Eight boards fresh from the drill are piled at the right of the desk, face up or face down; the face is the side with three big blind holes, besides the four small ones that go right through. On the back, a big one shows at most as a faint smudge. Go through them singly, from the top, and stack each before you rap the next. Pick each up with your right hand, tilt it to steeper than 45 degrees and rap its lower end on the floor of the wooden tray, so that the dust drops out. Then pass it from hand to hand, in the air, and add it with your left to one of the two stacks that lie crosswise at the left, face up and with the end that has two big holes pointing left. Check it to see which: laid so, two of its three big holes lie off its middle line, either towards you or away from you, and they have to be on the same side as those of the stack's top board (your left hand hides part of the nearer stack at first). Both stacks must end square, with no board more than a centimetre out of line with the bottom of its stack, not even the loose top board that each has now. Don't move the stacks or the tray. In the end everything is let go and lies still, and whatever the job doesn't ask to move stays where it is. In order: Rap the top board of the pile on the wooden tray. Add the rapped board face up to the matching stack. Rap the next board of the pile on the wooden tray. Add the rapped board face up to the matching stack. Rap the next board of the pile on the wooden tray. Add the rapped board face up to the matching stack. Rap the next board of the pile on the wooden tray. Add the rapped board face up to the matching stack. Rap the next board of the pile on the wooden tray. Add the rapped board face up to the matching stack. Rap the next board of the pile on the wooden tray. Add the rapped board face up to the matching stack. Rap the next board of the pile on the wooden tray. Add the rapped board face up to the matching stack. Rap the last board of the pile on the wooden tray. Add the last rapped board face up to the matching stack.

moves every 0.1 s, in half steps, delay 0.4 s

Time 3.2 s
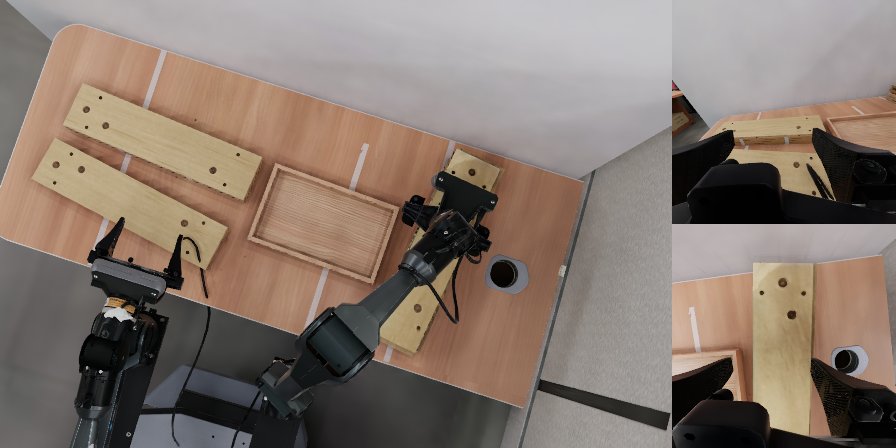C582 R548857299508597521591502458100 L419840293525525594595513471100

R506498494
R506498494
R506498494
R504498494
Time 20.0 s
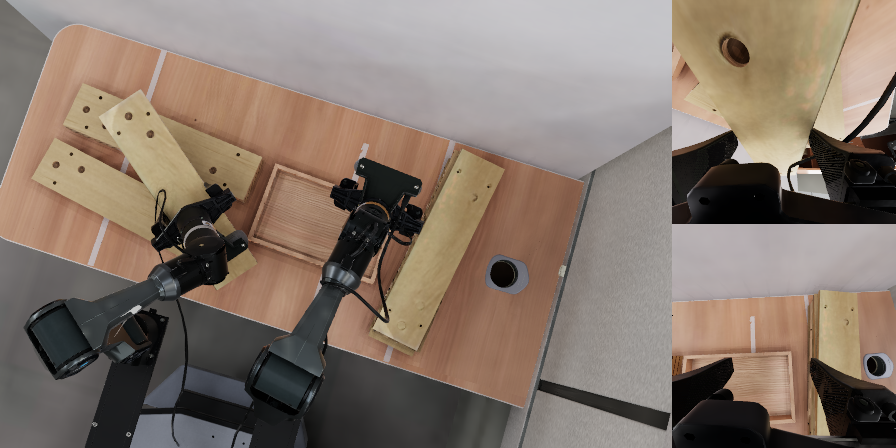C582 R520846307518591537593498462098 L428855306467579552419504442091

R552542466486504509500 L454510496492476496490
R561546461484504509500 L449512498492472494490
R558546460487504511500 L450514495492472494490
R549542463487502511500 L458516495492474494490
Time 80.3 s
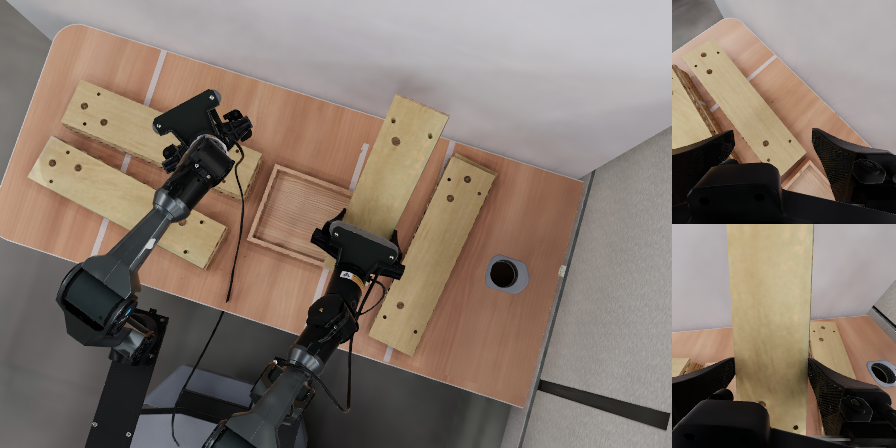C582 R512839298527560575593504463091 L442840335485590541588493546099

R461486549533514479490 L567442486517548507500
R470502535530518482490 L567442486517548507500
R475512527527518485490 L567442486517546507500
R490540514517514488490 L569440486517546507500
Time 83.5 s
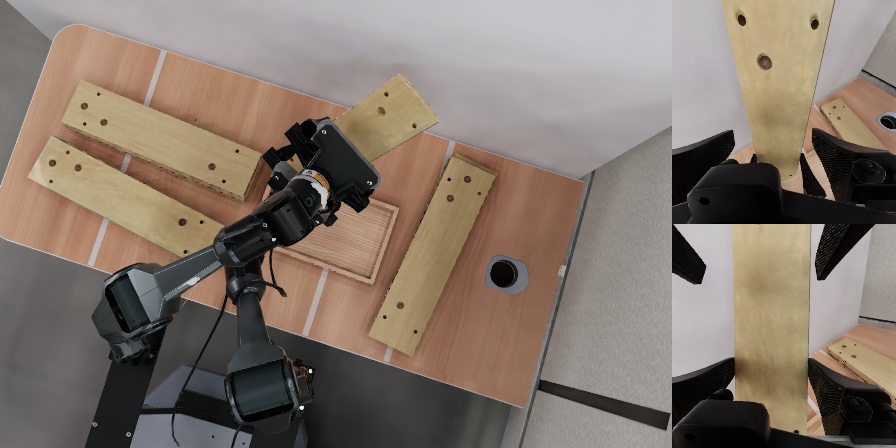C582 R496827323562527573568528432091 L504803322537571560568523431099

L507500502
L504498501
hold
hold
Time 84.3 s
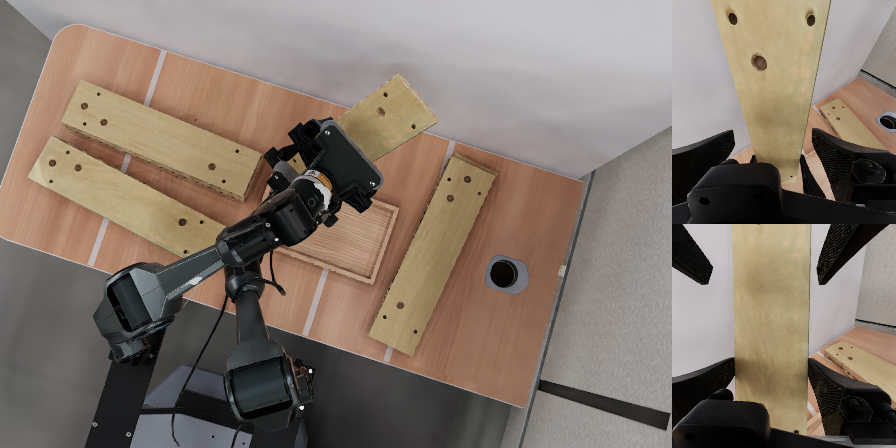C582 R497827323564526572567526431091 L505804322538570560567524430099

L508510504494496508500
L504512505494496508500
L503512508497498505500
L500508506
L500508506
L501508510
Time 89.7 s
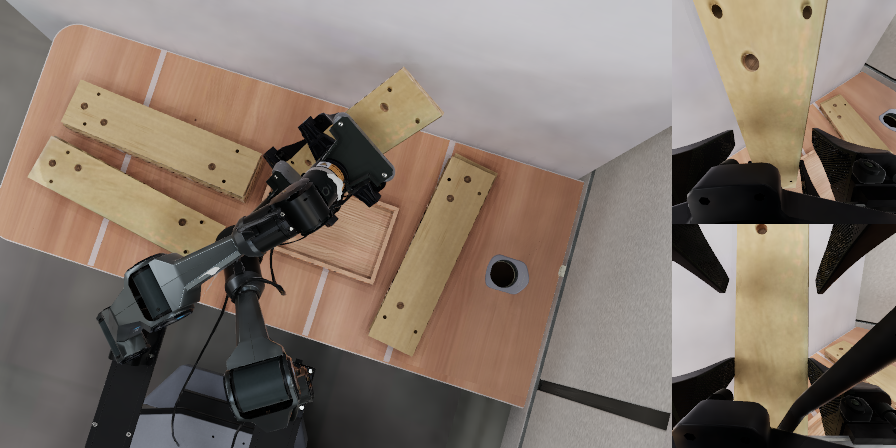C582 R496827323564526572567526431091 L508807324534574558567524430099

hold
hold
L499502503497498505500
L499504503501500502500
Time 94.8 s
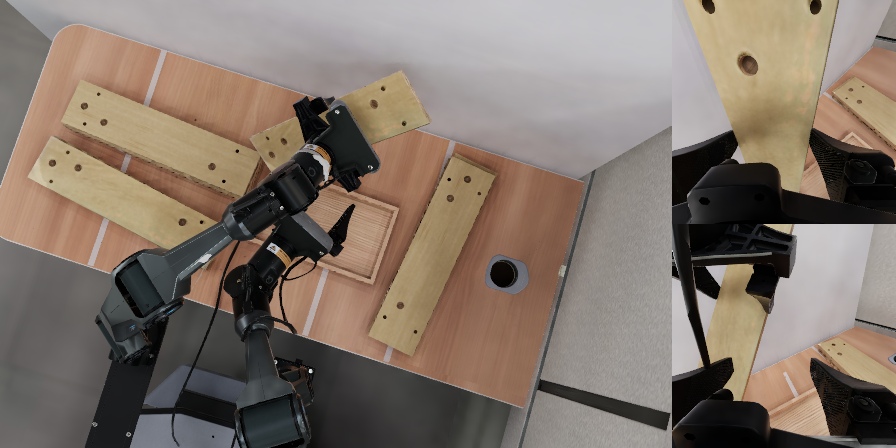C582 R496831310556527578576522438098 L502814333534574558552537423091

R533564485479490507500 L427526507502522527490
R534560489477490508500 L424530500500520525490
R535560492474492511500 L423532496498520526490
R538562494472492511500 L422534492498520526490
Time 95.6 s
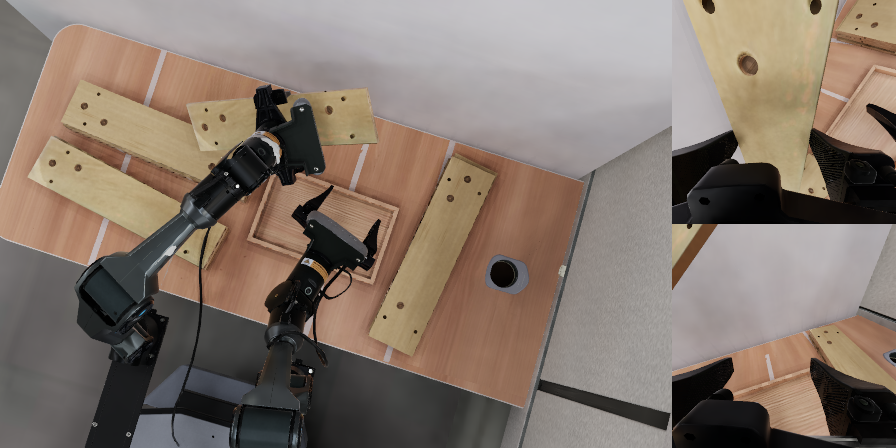C582 R507846305546543578582513444098 L478824336525582552522547415091

R529538499478498511500 L442526485496514518490
R529536499477498514500 L442528483496514518490
R533536498476498516500 L438530478494514519490
R542536499472498518500 L428536473492516521490
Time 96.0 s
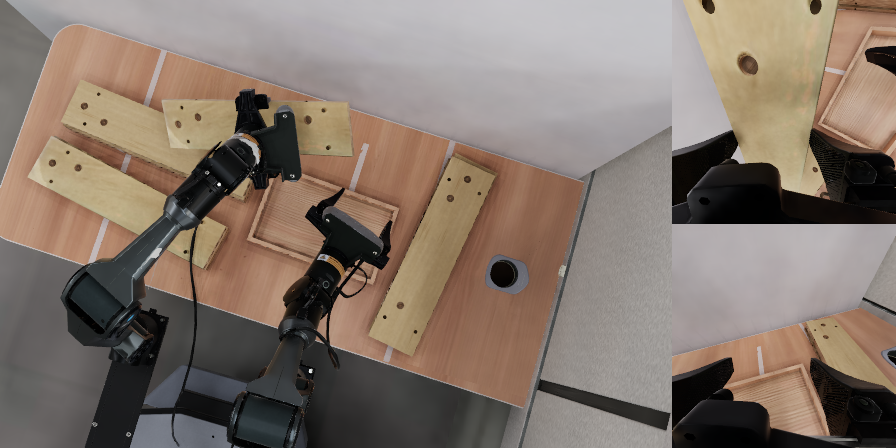C582 R513850305542552574583509446098 L468829334520586548511547412091

R530532496478500516500 L444528478494512519490
R532532494478500518500 L444528476494512519490
R535532491477498518500 L438532472492512520490
R541534491473496520500 L427538465489514523490
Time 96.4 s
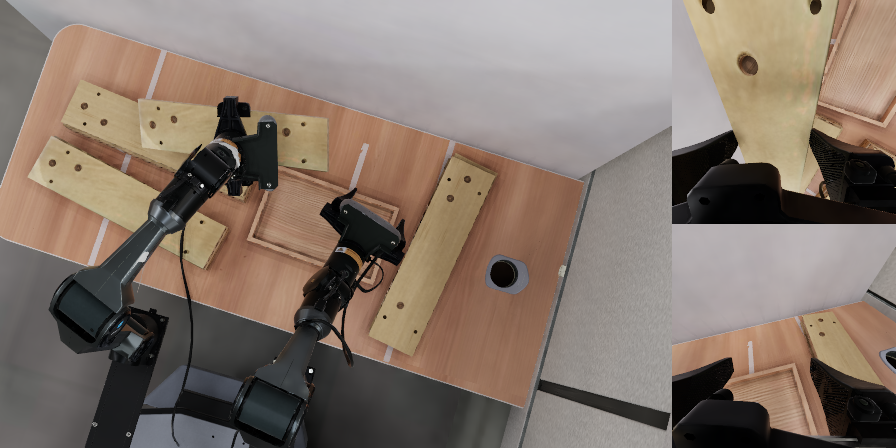C582 R519853305538562569584507447098 L458834331514589544500544410091

R527530493480498517500 L441530473491512518490
R527528491480498517500 L442530471489512518490
R532528487477496518500 L438532466488512521490
R540530487473494520500 L428540461487512523490
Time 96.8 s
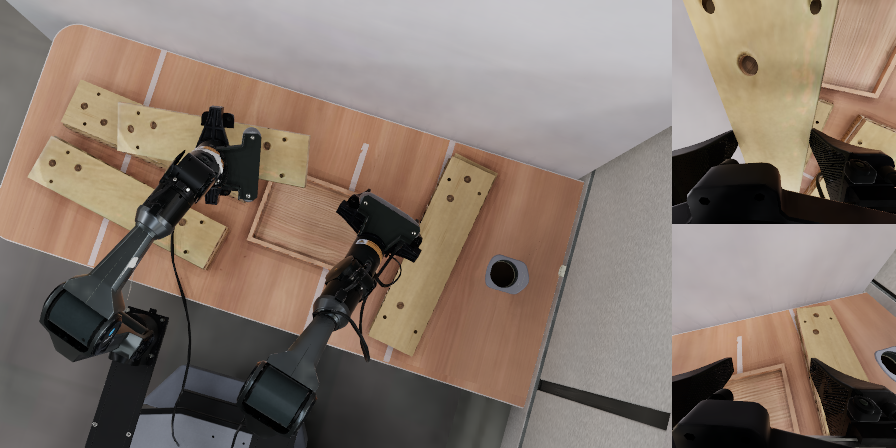C582 R525856305533571562585506448098 L448839327508591540491540409091

R529526486478496516500 L441532467488510521490
R527528485478496516500 L438532466486510521490
R530528482475496514500 L432532461487512523490
R535528480473496515500 L424538454483512525490
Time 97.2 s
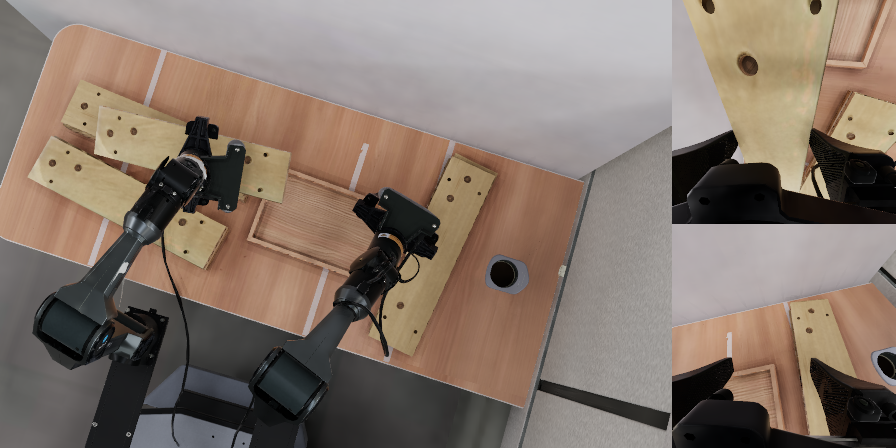C582 R531858305527579555586506449098 L439844323502594535482535408091

R523526482479498513500 L439530461486510521490
R523526480477498514500 L439530461484510520490
R527528479475498514500 L433534457482510523490
R530528477473498515500 L429538452480510523490
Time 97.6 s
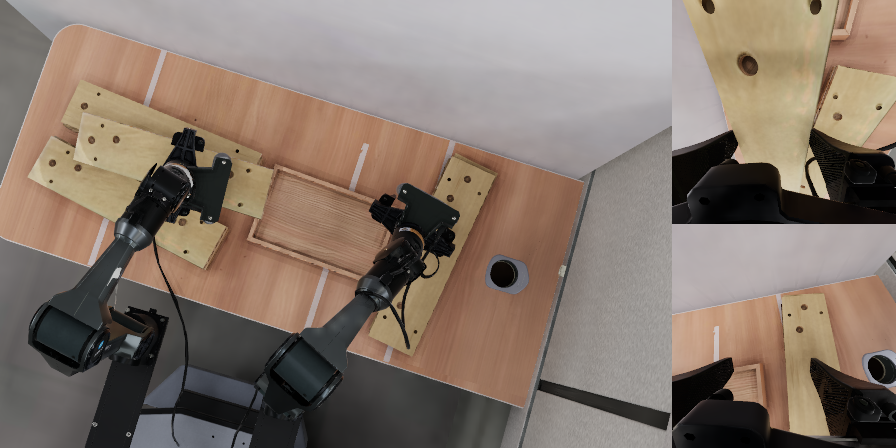C582 R537860303521586546588504453099 L429849318495595530475528407091

R528530476473500515500 L431538451478512524490
R520532479475500514500 L441532456482512521490
R516530480479502513500 L449526462483510518490
R511528482483502512500 L458522468484508516490
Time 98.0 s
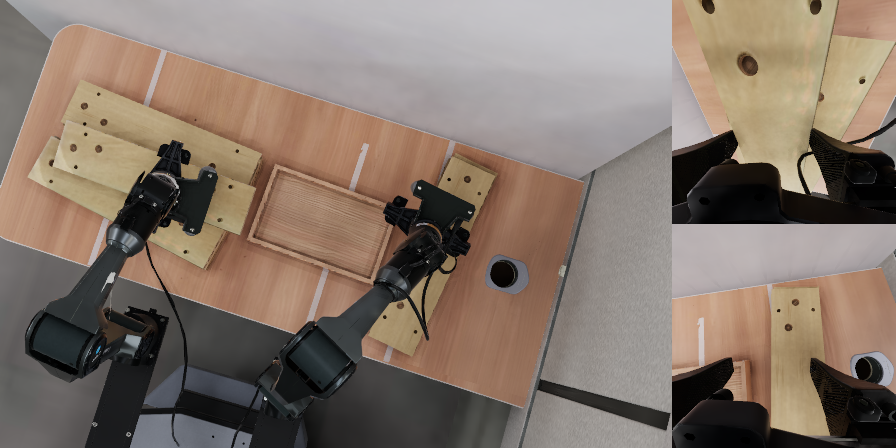C582 R542861301516591537590502456099 L420854313488596525469520407091

R505524484487502511500 L467516475487506513490
R504522486488504508500 L472516478487506511490
R502522487488504508500 L476516478489506510490
R502520487489504510500 L478516478489506510490
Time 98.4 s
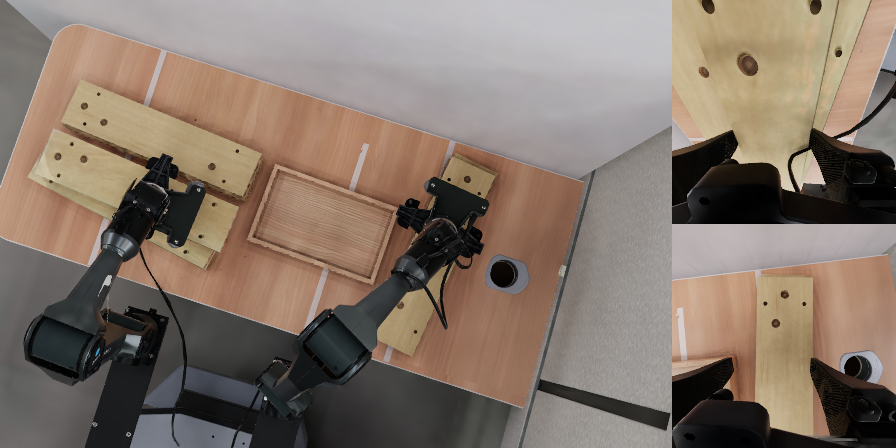C582 R547864299512596527591500458099 L412859307481597518463510408091

R500522487489504510500 L479518480489506510490
R500522487490504509500 L477516482488506508490
R502522487490504509500 L477518482488508508490
R500518487492504509500 L482516483488506508490
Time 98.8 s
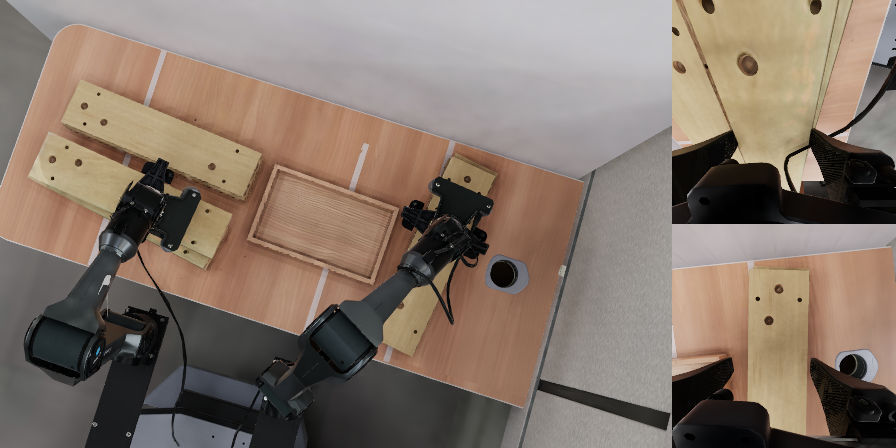C582 R549865298512597522591498459099 L409860305479596516461506408091

R497516491494504508500 L487512485490504508490
R495514491494504508500 L487510487492504507490
R493514492496504508500 L490508489492504507490
R493514492496504508500 L490508489492502507490
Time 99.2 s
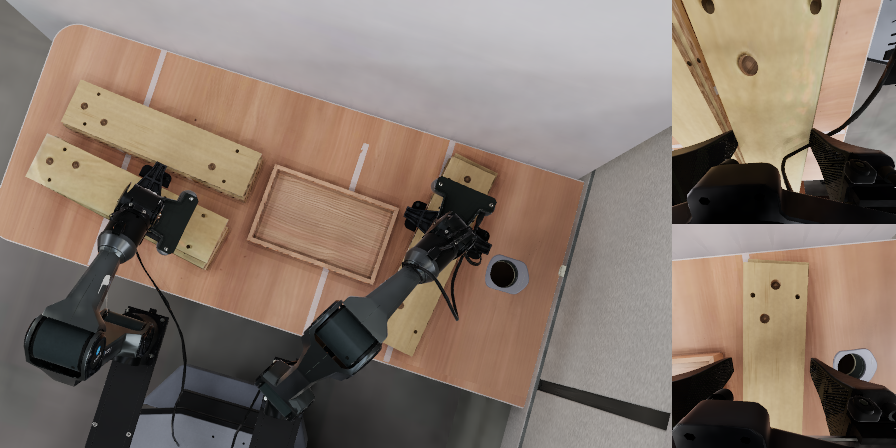C582 R550867297510598518591498459099 L407862304477596514458503409091

R493514492496504508500 L490506489492502507490
R494514494496504508500 L491506490493502504490
R495508497497504505500 L492504490495502504490
R498504501 L495502491
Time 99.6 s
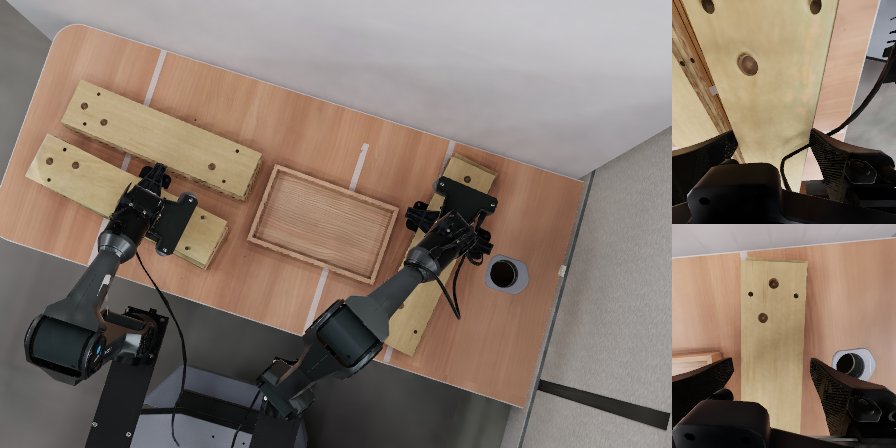C582 R550867297510598517591498459099 L407863304477596514458503409091

R499498503 L497502492
L499500496
hold
hold
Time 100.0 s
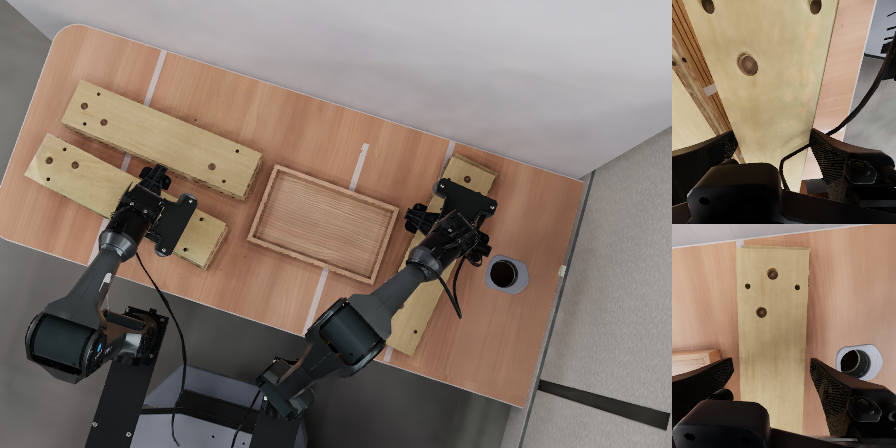C582 R550869296507599515591500458099 L406863303475596512457500410091

hold
hold
R499506503503500501500 L503508501499500498490
R499512504 L503516503
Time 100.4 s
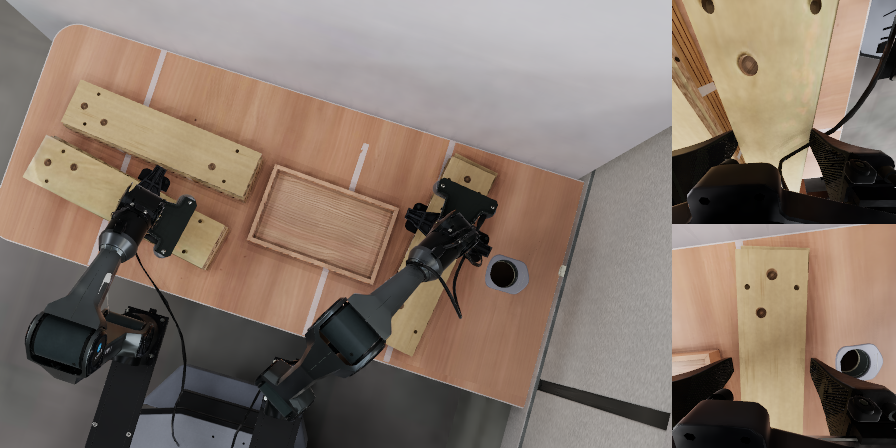C582 R550869296507599515591500458099 L406863302475596511457499410091

R499516503 L504522505
R501520502 L504524507
R502522499 L505514509
R502524499 L503508508
R502518499 L503502508
R502512499 L502502506
R502508499 L502502506
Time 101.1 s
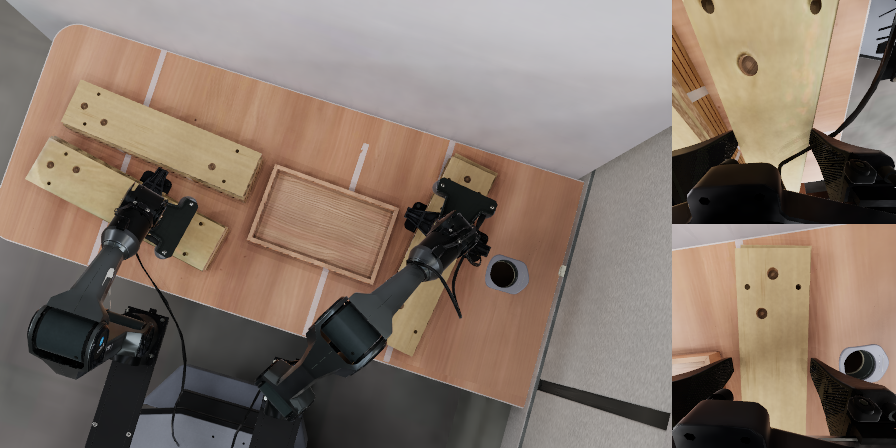C582 R549870296506599516590501457099 L406866302474596509456497410091

R502506499 L504502505
R502506499 L503502503
R502506499
R500504500502500499460 L500500500500500500514
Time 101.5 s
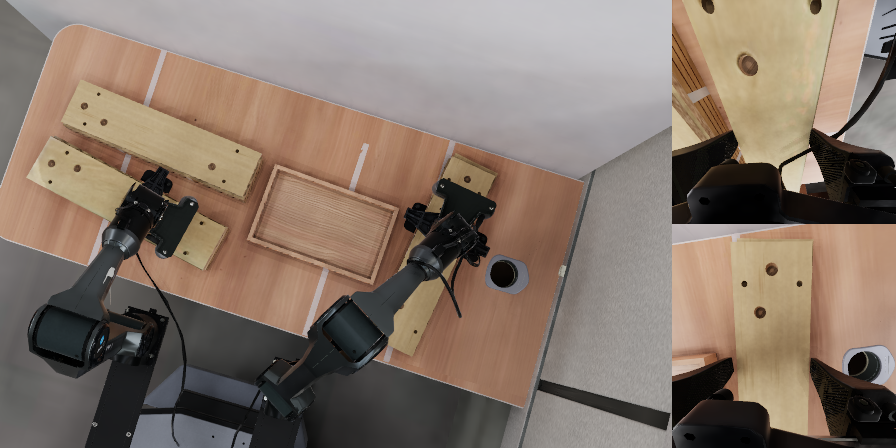C582 R549872296506599516590501457099 L406867302475596510456497410091

R499502498502500499460 L500500500500502500509
R499500498502500499460 L500500500500502500508
R499500498500500500460
R500492500500500500460 L500492500
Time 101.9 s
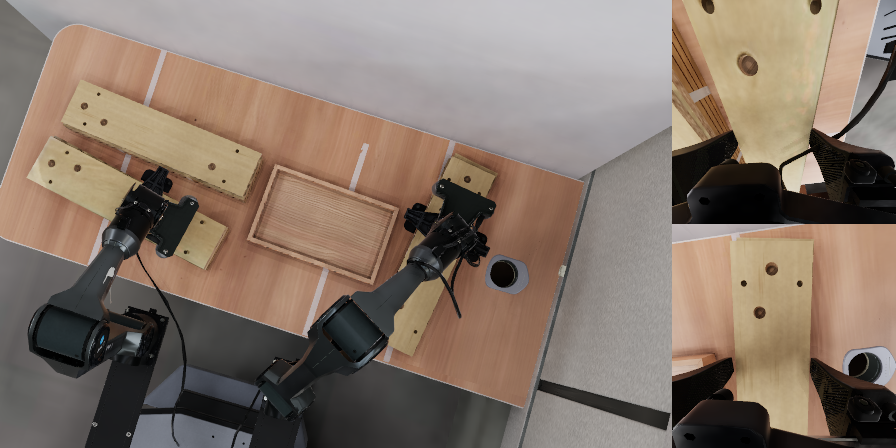C582 R550872296507598516590501457095 L406867302475596510456498410091

R499484498 L500484500
R499462498 L500462500
R499438498 L501438502
R500440500 L502448499
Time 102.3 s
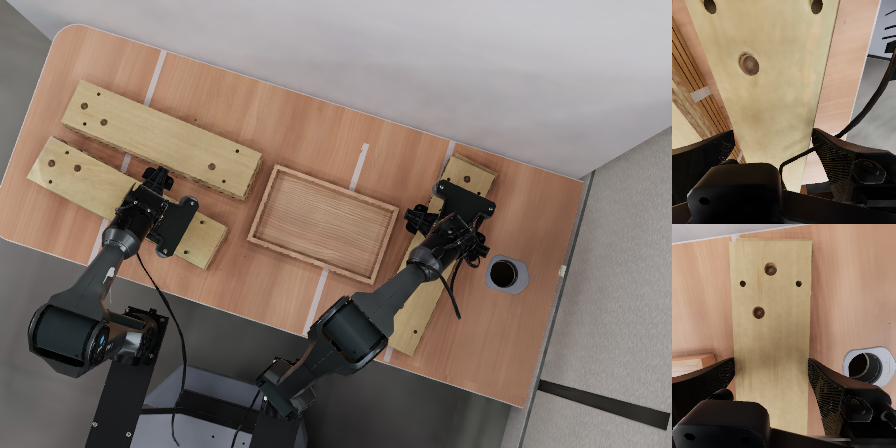C582 R550873296507598517590501457091 L406867303475596511456499410099

R503450503 L503468495
R503468503 L503486495
R503476503 L503492497
R503476503 L504492499
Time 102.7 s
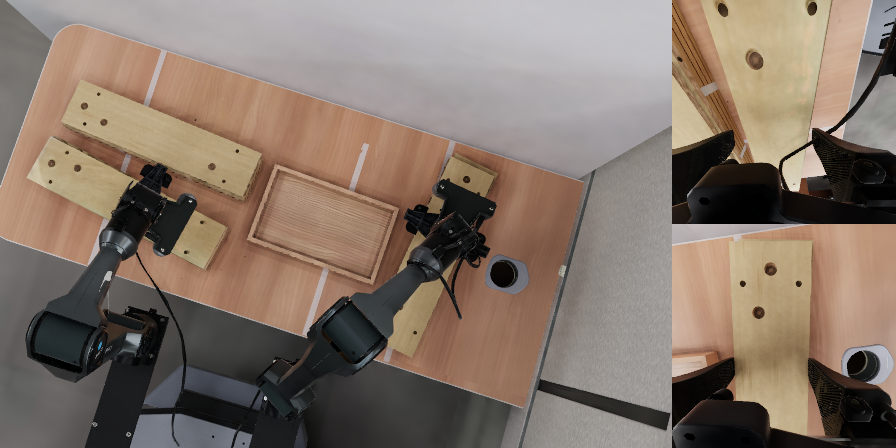C582 R549870296506599516591502457091 L406862303474596512455499411099

R503476503 L504492499
R503480503 L504494499
R503486501 L502496499
R501494502
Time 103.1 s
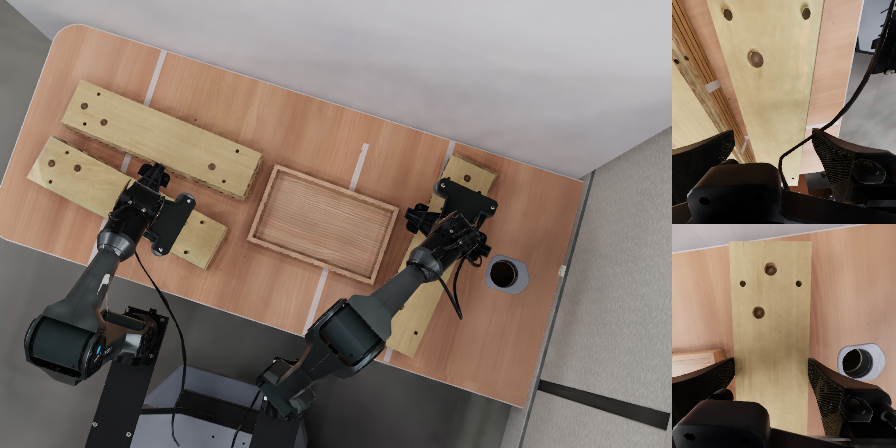C582 R549868296506599516591502458091 L405860303474596511455498411099

hold
hold
hold
R489484497505498496490 L507496502502504499500
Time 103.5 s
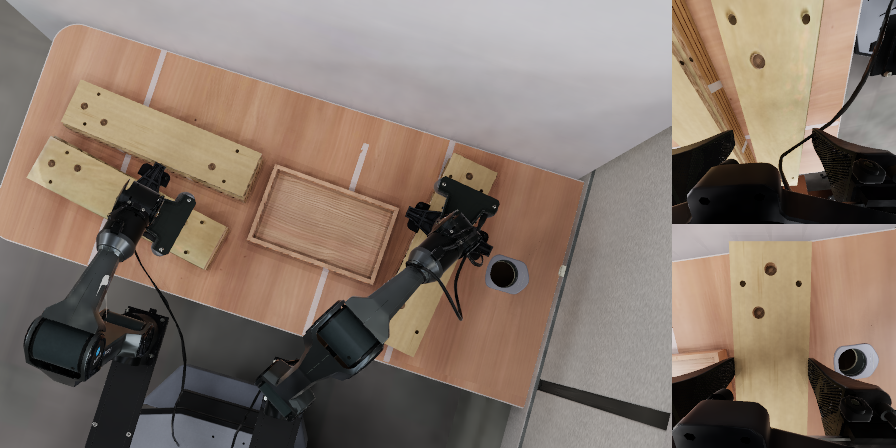C582 R549865296507598517590501457091 L406859303475596511456499410099

R475466496511498494490 L511490503504508501500
R461448502518496490490 L520486502508514504500
R452440514525496487490 L526486502508518506500
R460454520522496489490 L520490502506514506500
R458454526523496488490 L518490503506514506500
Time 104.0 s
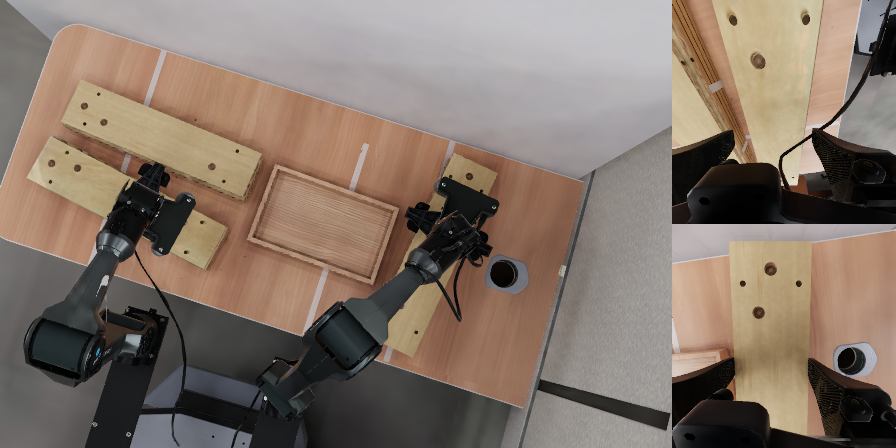C582 R549863296507598518590501457091 L406859303475596512455499411099

R455450530527496487490 L520490502508514506500
R455452530527496487490 L520490502508514506500
R454446534530496488490 L522488501509516508500
R453444537532496487490 L523488501509518508500
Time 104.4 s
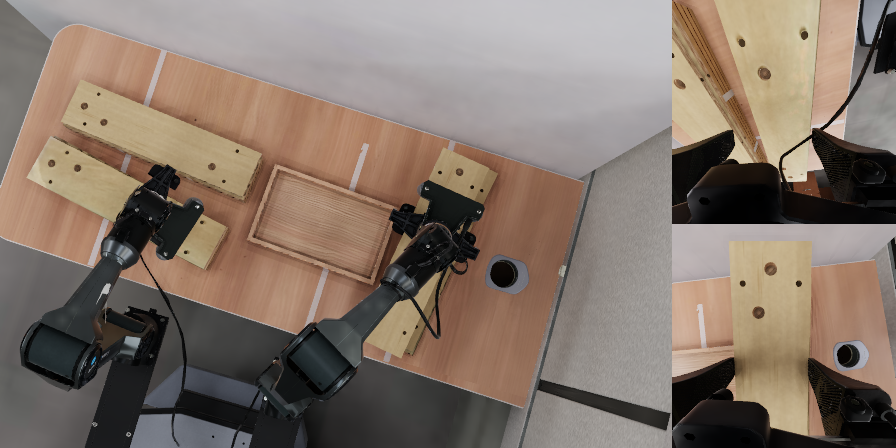C582 R542854296513595528591499458091 L410857303475595517448502415099

R453444537534496487490 L523490499509518508500
R450442540535496486490 L525490498511518507500
R451438542537496486490 L525490498511518507500
R454442540534498487490 L522492497511518507500
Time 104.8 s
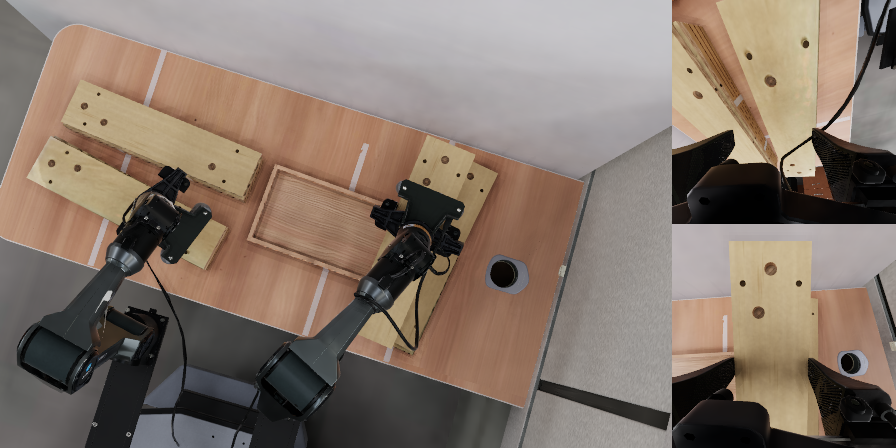C582 R535845300519590540592498461091 L414855304475594523440504420099

R452440541536496488490 L523492494509518510500
R451438542538496487490 L526492496511520509500
R457444535536496488490 L522494495509518508500
R456442538538496487490 L524492496511520509500
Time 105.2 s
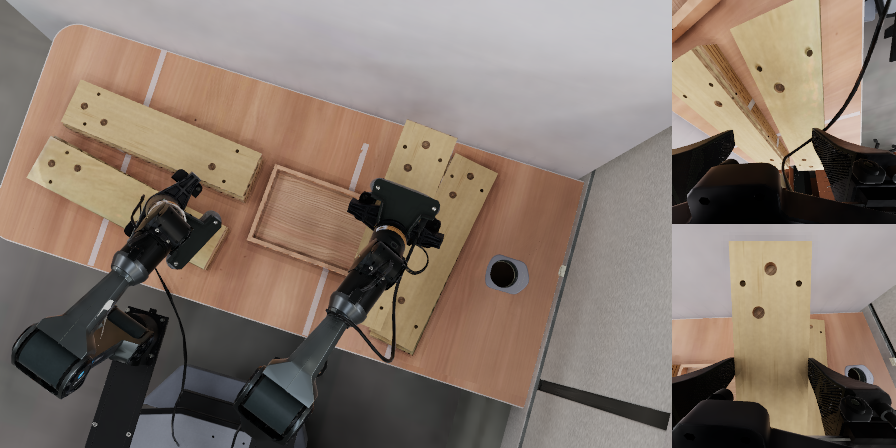C582 R526836305523580555593498464091 L419852304476592532432508427099

R454438538541494489490 L528492495511522509500
R461446534537494490490 L523494494511518507500
R459442535540494487490 L525492494513520506500
R453436537544492487490 L530490494513522508500
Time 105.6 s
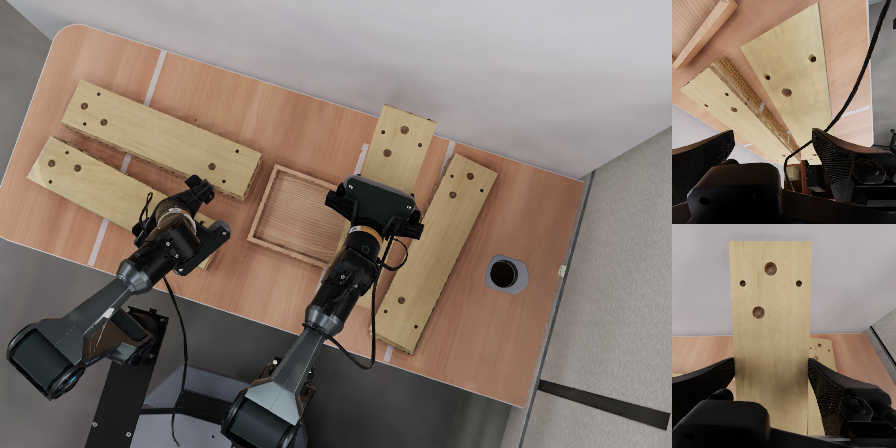C582 R518827310526568569594498466091 L424850304477589539424509435099

R465448528537494490490 L522494495511518507500
R467450528537494490490 L524492496511518509500
R463452527541494489490 L530490494513522508500
R461464528542494488490 L537488492518526509500
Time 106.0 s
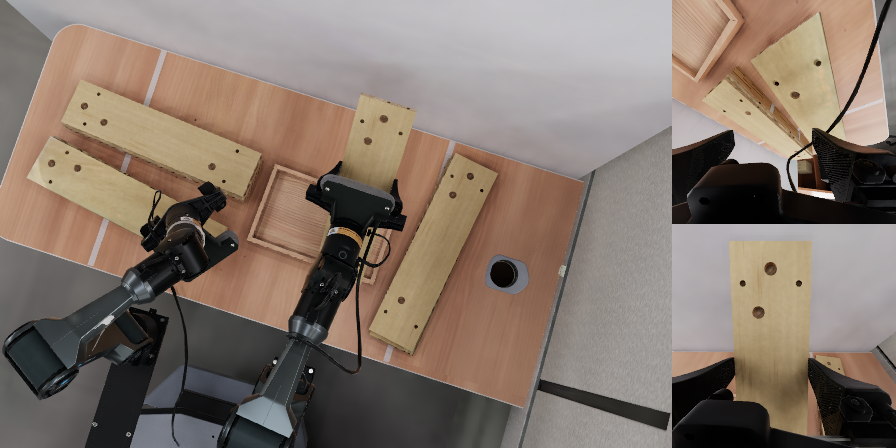C582 R510820315526553581595499470091 L429848303480586547417511445099

R466474524541496489490 L542486493518528509500
R482508516530498494490 L542486493520530508500
R493538511520500496490 L544486494518530509500
R499564509509500497490 L546486493518530509500
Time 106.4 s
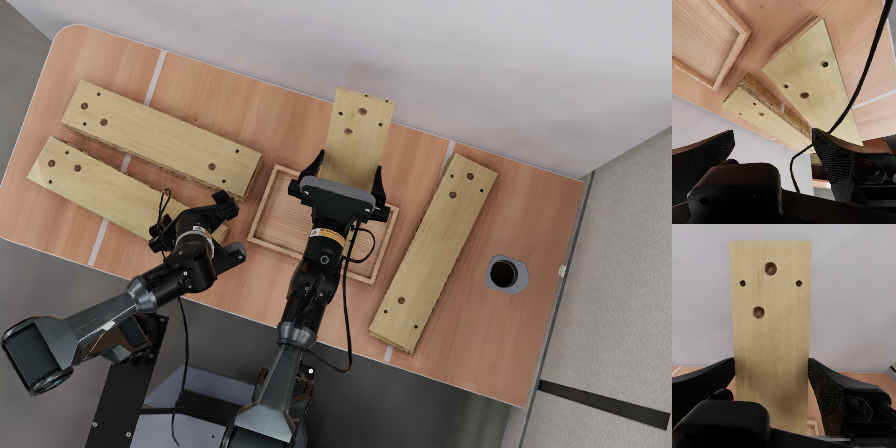C582 R503814319524537590597500474091 L435846302484582555411512456099

R501574508508500497490 L549486494520528508500
R501518508508498497490 L551486496520528508500
R498462507508498497490 L556486496520528508500
R499436504 L560486497518528509500
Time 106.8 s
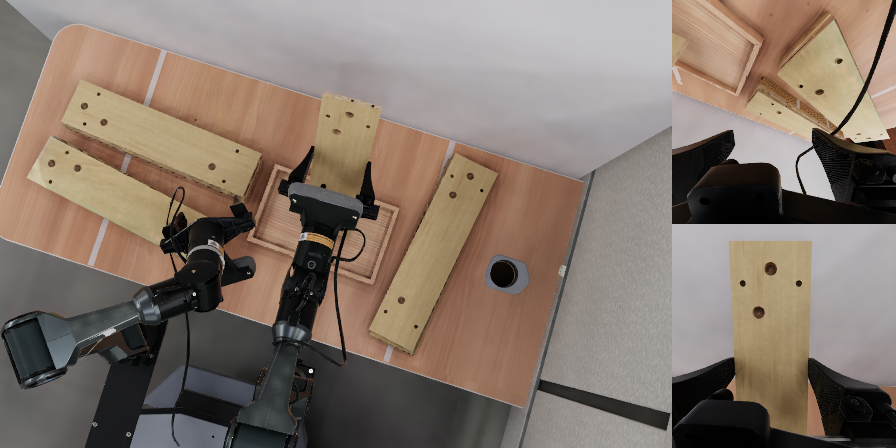C582 R500817321524525594597501475091 L442843301492576564405512473099

R499412504 L565484498518528509500
R495426504496498501490 L568480496520528508500
R490454501487496506490 L570480496520528508500
R481496500473494515490 L570482496520526508500
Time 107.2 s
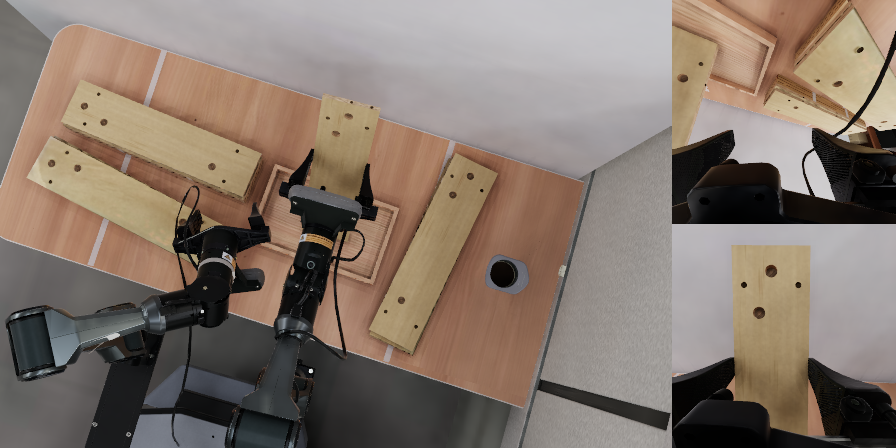C582 R500821321523525594597501476091 L450840300500570572401511489099

R474520498466494520490 L571482498520524508500
R466540499462498519490 L569484498518524509500
R465550501461500517490 L566484497518522509500
R476540504473500509490 L547490497513516506500
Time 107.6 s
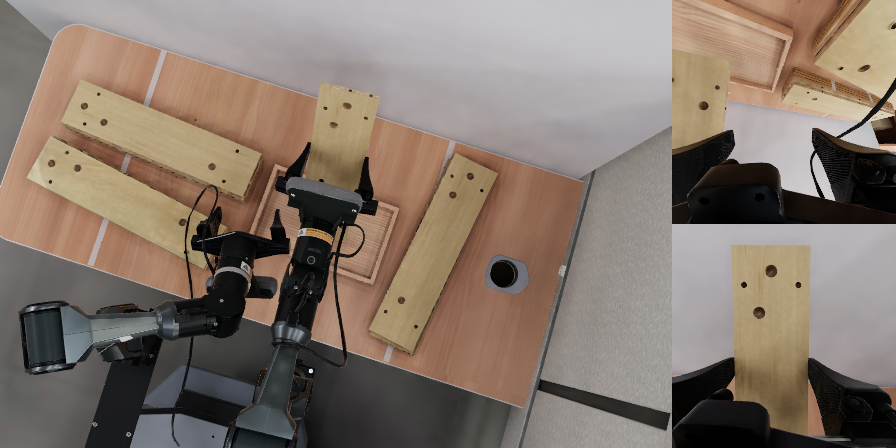C582 R498812321521530593597502478091 L460837299508563577400507504099

R480538504478502505490 L542494499511514507500
R478532505484502503490 L536496501511512507500
R478530505486502502490 L536496501511512507500
R481526506488502502490 L534498499508510506500
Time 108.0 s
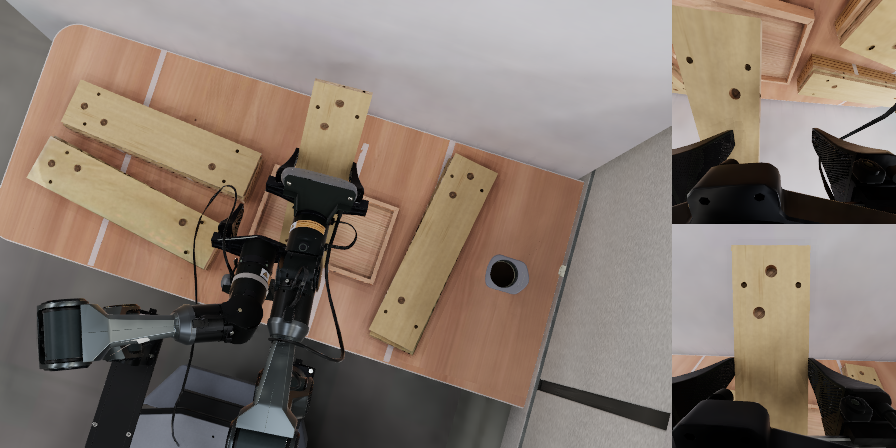C582 R493818320515552584597508478091 L470834299514557581401503515099

R484522508489500499490 L529500499506510506500
R485518507493500498490 L525500498506508506500
R487514506496500499490 L523500499506508504500
R487514506496500499490 L523502501506508504500
